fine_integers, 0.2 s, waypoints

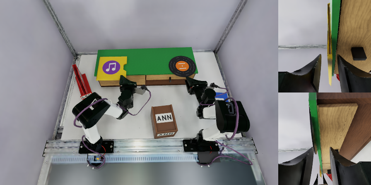R 369 -259 149, 99 14 -6, -6 0 -100, 31. L 377 146 167, 100 1 0, 0 2 -100, 31. Camera -178 35 956, 50 1 -87, -1 -100 -2
36876,-25944,14929,-13135,11437,-10739,3065,37698,14637,16715,-12021,12131,-11894,3077

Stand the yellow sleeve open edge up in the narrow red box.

38256,-25836,16128,-12833,11102,-10975,2989,37705,14625,16733,-12017,12118,-11913,2981
